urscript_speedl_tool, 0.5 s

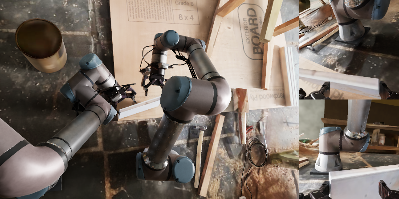R 314 1004 168, -8 16 -98, -99 -7 7, 88. L 174 994 111, 60 64 -48, -77 28 -58, 88. Camera 1136, 27 95 15, 96 -28 0

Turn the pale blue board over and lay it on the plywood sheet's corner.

speedl(in_tool([-0.006, 0.001, 0.006, 0.02, 0.05, 0.02]), a=5) # right
rq_move(0) # right
speedl(in_tool([0.002, 0.007, 0.008, 0.02, 0.05, -0.03]), a=5) # left
rq_move(1) # left
